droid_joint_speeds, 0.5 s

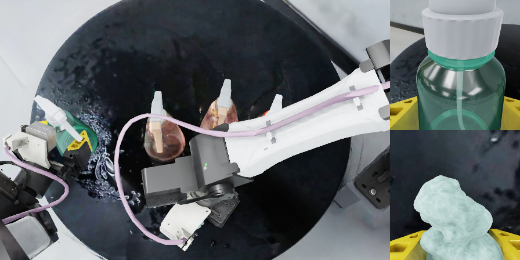R joints 61 121 86 -53 -1 -43, 190 40 26, 1 4 -100, 97 24 1, 51. L joints -1 127 54 54 58 15, 457 164 70, 49 -85 -18, -86 -50 3, 63. Camera 92 143 721, 30 -24 -92, -63 -78 0

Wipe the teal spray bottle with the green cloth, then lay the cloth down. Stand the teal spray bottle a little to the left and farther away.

[0.00, 0.00, 0.01, -0.01, 0.00, 0.00, 0.88, 0.00, 0.00, 0.00, 0.00, 0.00, 0.00, 0.76]
